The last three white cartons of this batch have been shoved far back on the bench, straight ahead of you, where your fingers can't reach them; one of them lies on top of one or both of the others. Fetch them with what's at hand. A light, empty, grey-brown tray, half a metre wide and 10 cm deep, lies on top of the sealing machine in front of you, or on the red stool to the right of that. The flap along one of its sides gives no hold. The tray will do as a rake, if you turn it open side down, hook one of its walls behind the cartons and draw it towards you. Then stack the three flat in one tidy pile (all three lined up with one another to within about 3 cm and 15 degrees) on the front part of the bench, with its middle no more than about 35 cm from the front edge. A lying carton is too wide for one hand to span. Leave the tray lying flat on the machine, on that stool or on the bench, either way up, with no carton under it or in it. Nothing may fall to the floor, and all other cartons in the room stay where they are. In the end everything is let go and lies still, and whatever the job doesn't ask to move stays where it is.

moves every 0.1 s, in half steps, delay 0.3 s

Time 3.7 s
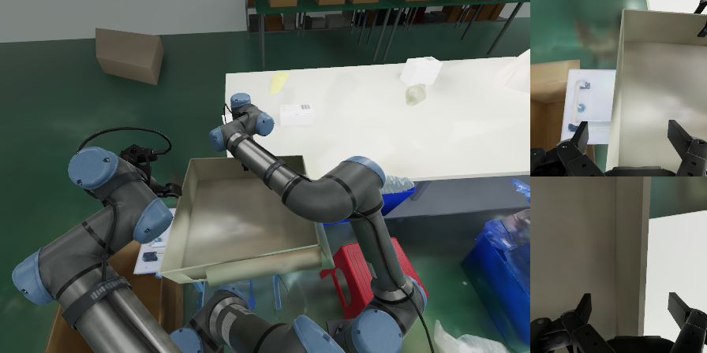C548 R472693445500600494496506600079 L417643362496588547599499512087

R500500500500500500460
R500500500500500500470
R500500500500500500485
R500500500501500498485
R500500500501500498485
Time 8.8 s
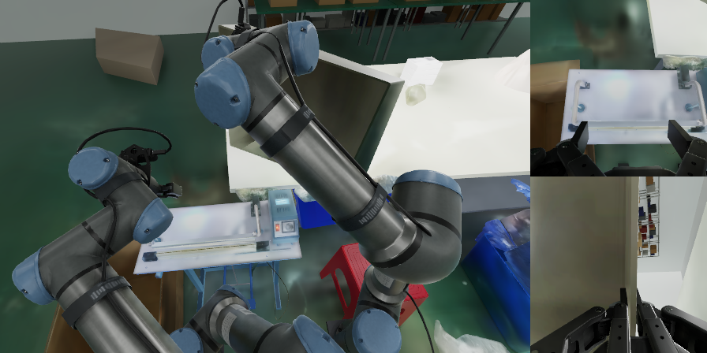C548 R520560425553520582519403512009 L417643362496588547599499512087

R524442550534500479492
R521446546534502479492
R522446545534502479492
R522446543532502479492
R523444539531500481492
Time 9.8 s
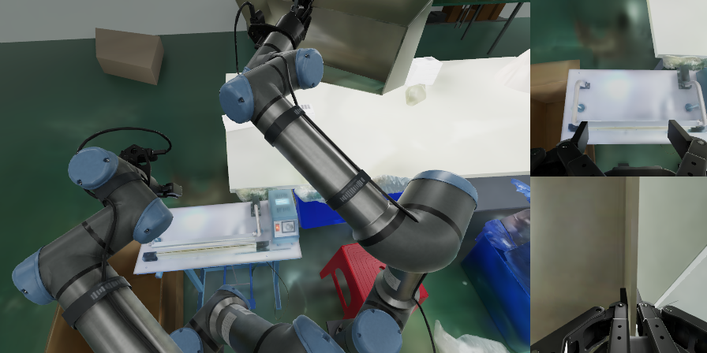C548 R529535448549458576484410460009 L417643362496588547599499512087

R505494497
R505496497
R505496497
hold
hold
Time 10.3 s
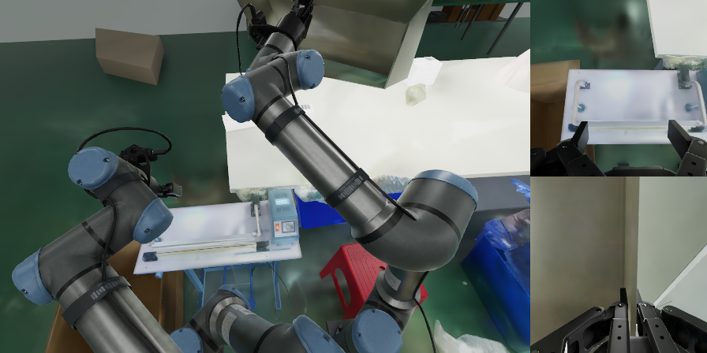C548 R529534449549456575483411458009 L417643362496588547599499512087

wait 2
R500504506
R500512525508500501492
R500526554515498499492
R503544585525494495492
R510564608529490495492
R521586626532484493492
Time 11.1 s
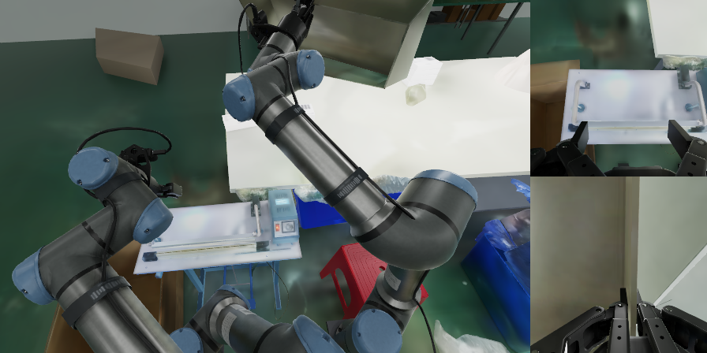C548 R530535451549454574484412456009 L417643362496588547599499512087

R534610639532480491492
R550634648531476489492
R568658650526472489492
R587676643520466490492
R601692631514464490492
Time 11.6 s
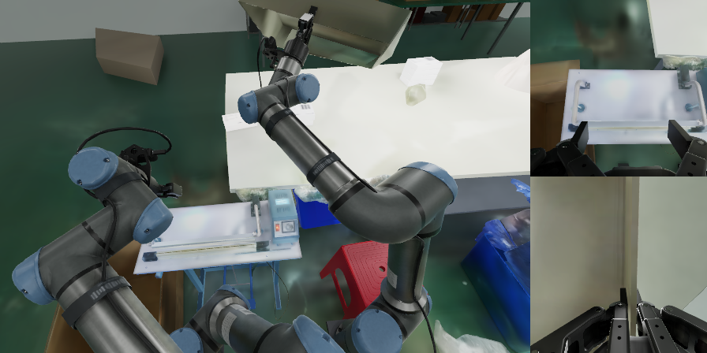C548 R535553477538435566486426434009 L417643362496588547599499512087

R612702615507462490492
R617704596503462490492
R617698573498464493492
R607680553495468496492
R592654535492474498492
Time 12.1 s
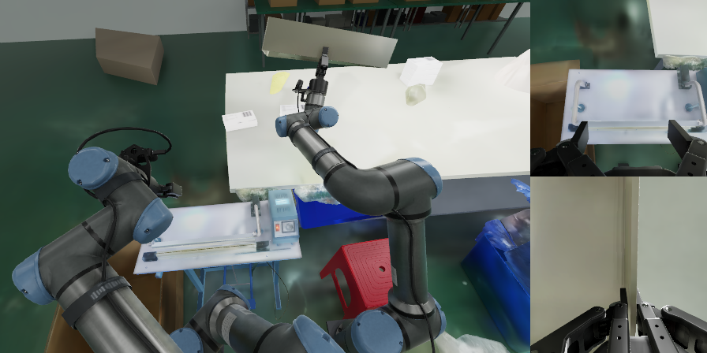C548 R557594507515424563501436423009 L417643362496588547599499512087

R571620522494480500492
R544576512496488501492
R519536506
R506512502
R500506500
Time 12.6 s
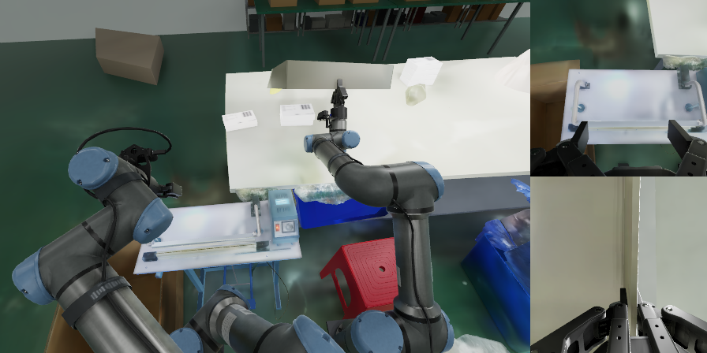C548 R579629517499426568516433427009 L417643362496588547599499512087

R500504500
hold
hold
hold
R499510508496500499492
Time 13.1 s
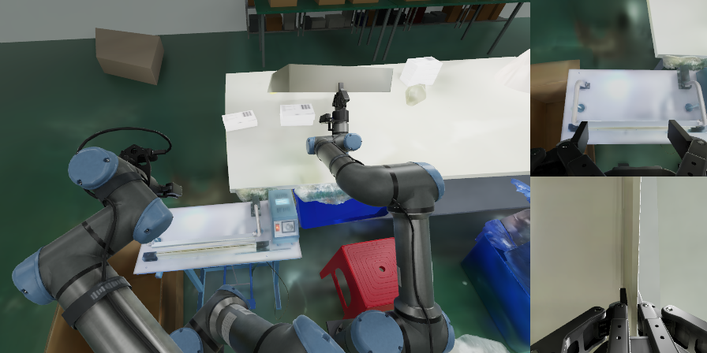C548 R580632518498427568517433428009 L417643362496588547599499512087

R502530528484500497492
R502556547470498497492
R506572554461498498492
R506570546463498499492
R507550532473500498492
R504524514488500498492
R501512504
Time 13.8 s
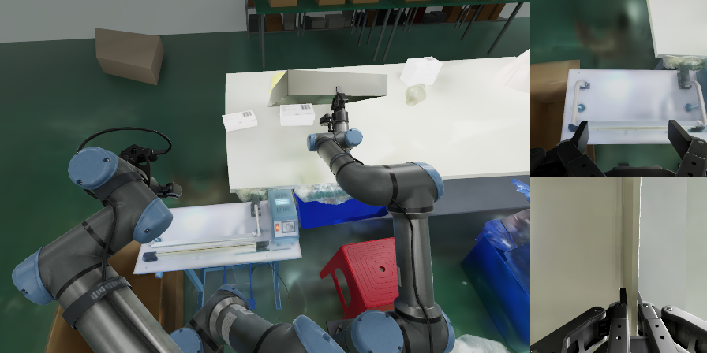C548 R581642525496441580516420442009 L417643362496588547599499512087

R499510502
R499510502
R499510502
R499508502
R500506500
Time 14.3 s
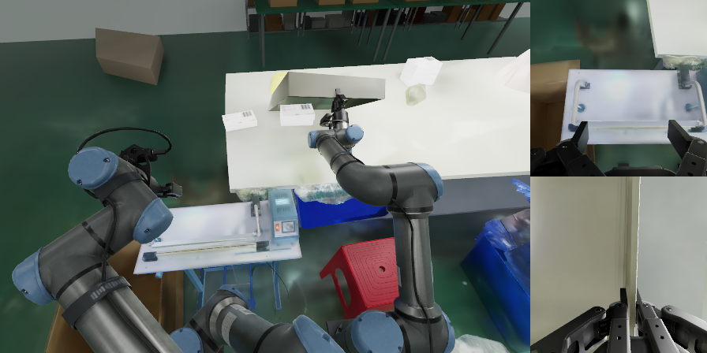C548 R581645528496447585516416448009 L417643362496588547599499512087

hold
hold
hold
hold
R500498487
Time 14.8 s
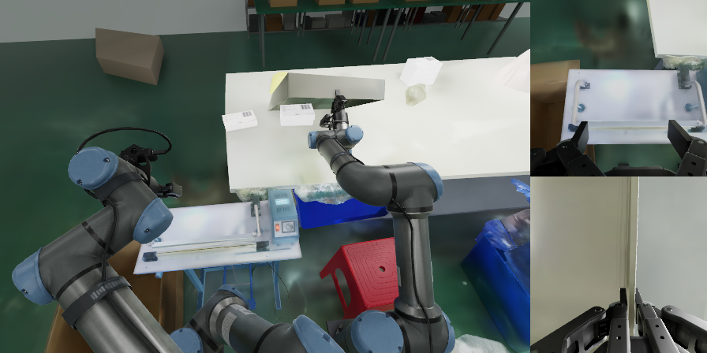C548 R581647528495448585516416449009 L417643362496588547599499512087

R499496477
R498494468
R498486468
R498486466
R498486466
R498486466500500500491
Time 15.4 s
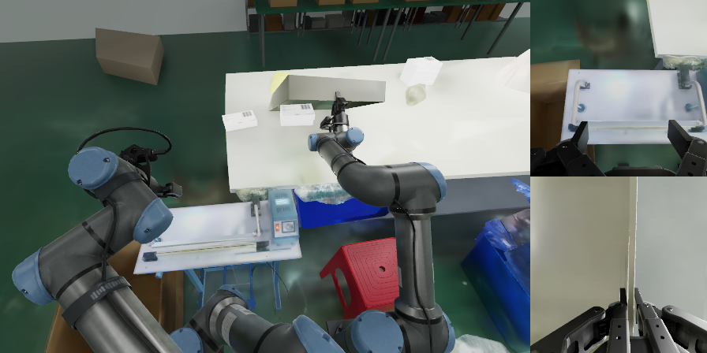C548 R581648524496448586516415450010 L417643362496588547599499512087

R496486465
R498486466
R498486466
R498486466
R496486465
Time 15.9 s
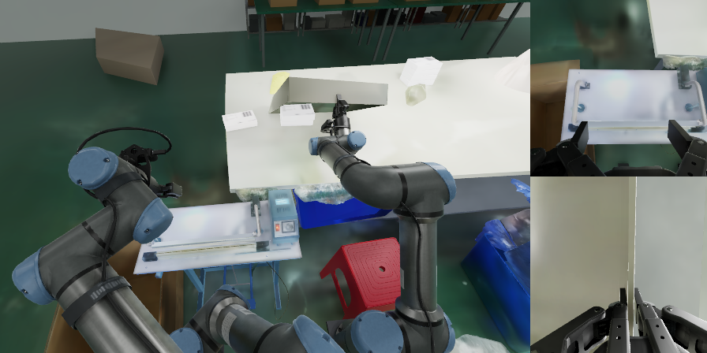C548 R581647517496449586516415450010 L417643362496588547599499512087

R498486466
R498486466
R498486466502498501491
R498488466
R498488466
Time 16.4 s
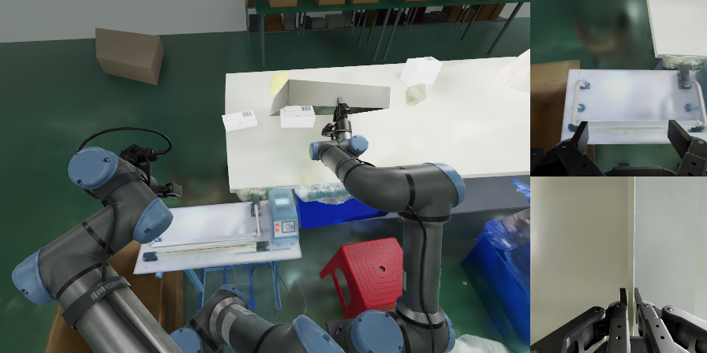C548 R581647510496449586515415450010 L417643362496588547599499512087

R499488464
R496486465
R498488466
R498488468
R498488466
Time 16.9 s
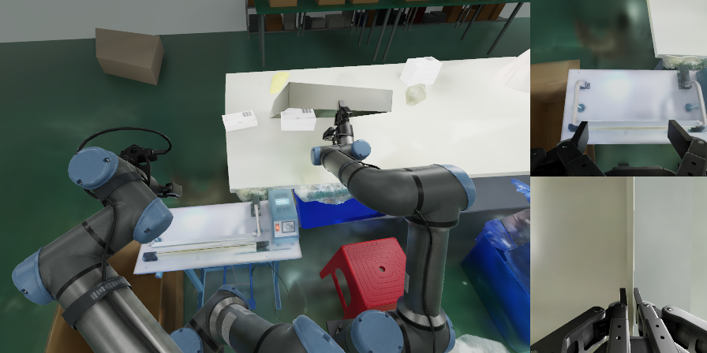C548 R580647502495449586516414451010 L417643362496588547599499512087

R498488466
R499488464
R498490466
R498488466
R498490466
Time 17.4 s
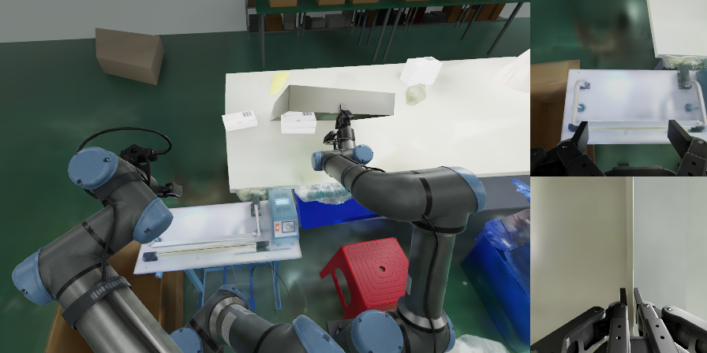C548 R580646495495449586516415451010 L417643362496588547599499512087

R498488466
R498490466502498501491
R498488466
R498490466
R498490466
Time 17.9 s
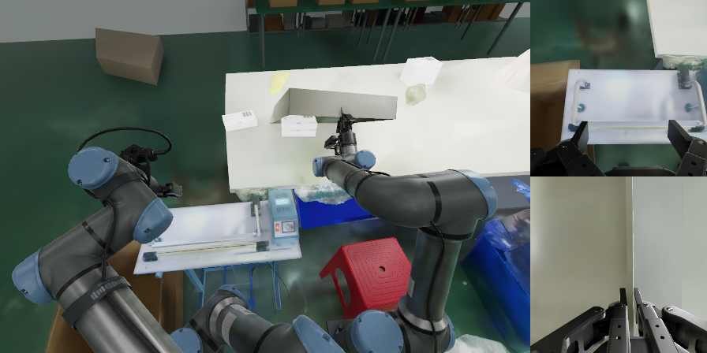C548 R580646487495449586516415451010 L417643362496588547599499512087

R498490466
R498490466
R500490466
R500490466
R498490466
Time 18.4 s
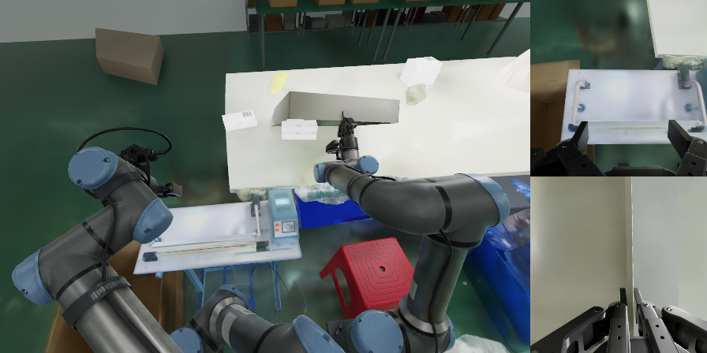C548 R580646480494449586516415451010 L417643362496588547599499512087

R498490466
R498490466
R498490466
R498490466
R498492466
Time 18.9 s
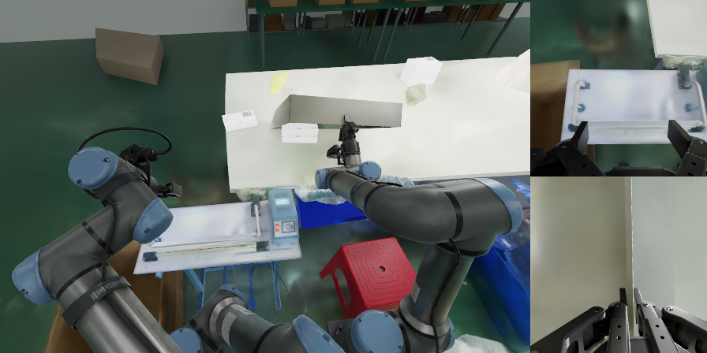C548 R580646472494449586516415451010 L417643362496588547599499512087

R498492466
R498492466500498500491
R498490466
R498492466
R500492466
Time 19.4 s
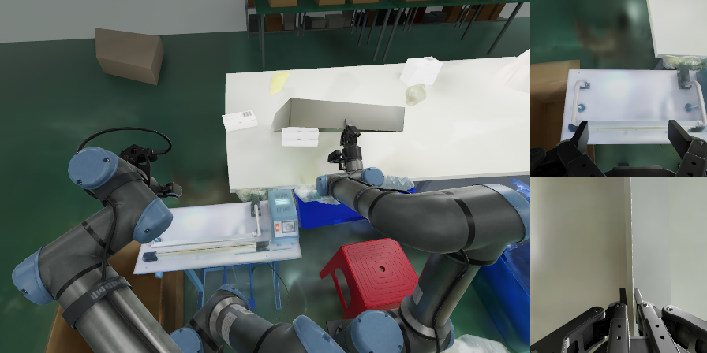C548 R580646465494449586516415451010 L417643362496588547599499512087

R500492466
R498492466
R498492466
R498492466
R500492466
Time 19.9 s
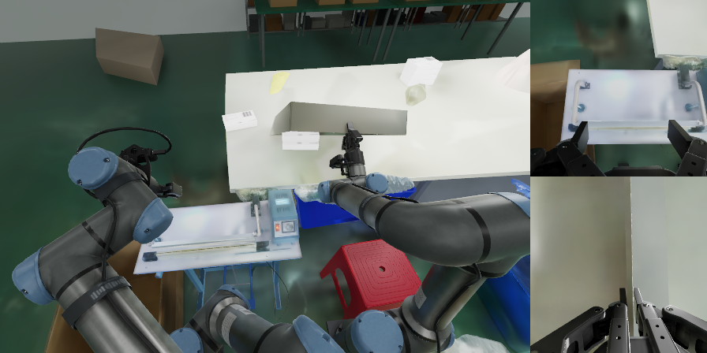C548 R580646458494450586517414451010 L417643362496588547599499512087

R498494466
R498494466
R498494466
R500492466502498501491
R500492466
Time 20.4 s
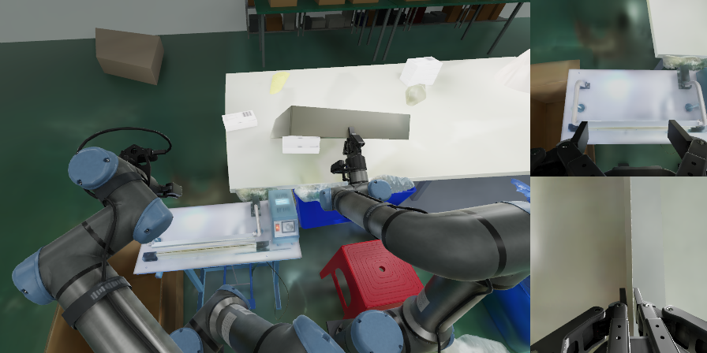C548 R579646450494450586517414451010 L417643362496588547599499512087

R498492466
R498494466
R498494468
R500494468
R500494466
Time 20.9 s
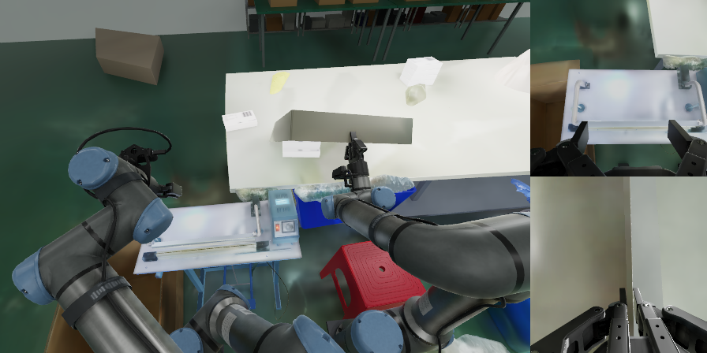C548 R579646443493450586517414451010 L417643362496588547599499512087

R501494465
R500496466504498501491
R500496466
R498496466
R499494464
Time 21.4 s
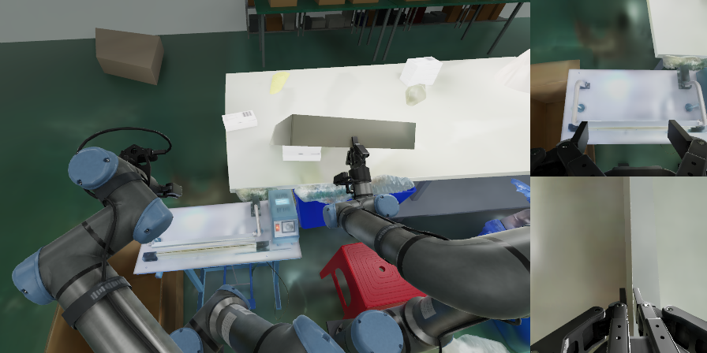C548 R579646435493450586517414451010 L417643362496588547599499512087

R500494466
R500496468
R500496468
R500496466
R501496465502498501491
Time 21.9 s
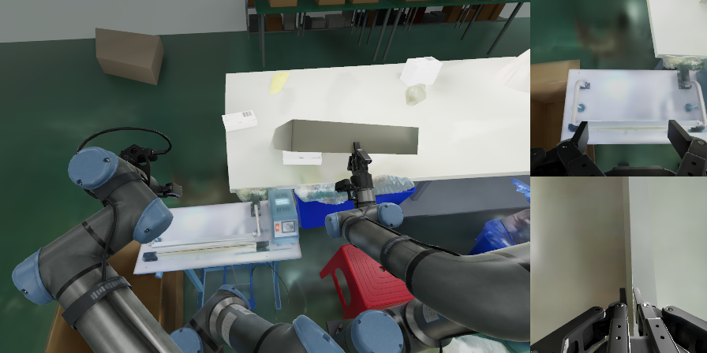C548 R579646428492449586518415451010 L417643362496588547599499512087

R500498466
R500498466
R500496466
R500498466504498501491
R500498466
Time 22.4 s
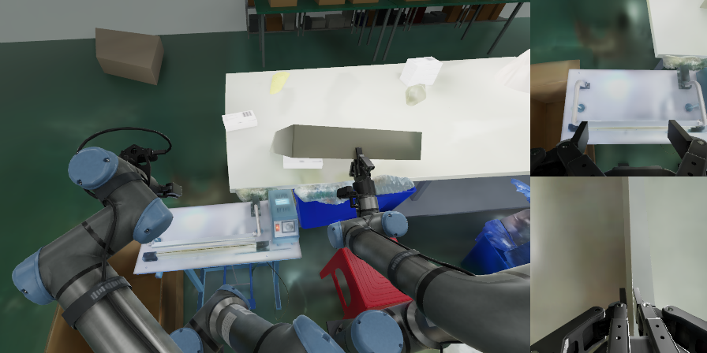C548 R579647420492449585518415451010 L417643362496588547599499512087

R500498466
R500496466
R501498469
R499486496
R497472522
